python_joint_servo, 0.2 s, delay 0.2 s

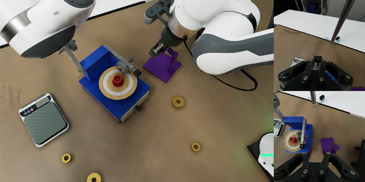R joints 11 -4 20 -139 -3 156 11, 492 -245 230, 32 13 -94, 36 -93 0, 50. L joints -35 35 -17 -75 53 114 -89, 645 62 315, 59 23 -78, 37 -93 0, 23. Camera 136 4 788, 39 -18 -90, -42 -91 0
right.servo_j([0.184, -0.064, 0.345, -2.434, -0.044, 2.722, 0.186])
right.gripper.move(0.050)
left.servo_j([-0.607, 0.612, -0.296, -1.312, 0.924, 1.998, -1.560])
left.gripper.move(0.023)

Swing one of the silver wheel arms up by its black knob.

left.servo_j([-0.608, 0.614, -0.298, -1.309, 0.924, 1.996, -1.561])
left.gripper.move(0.050)
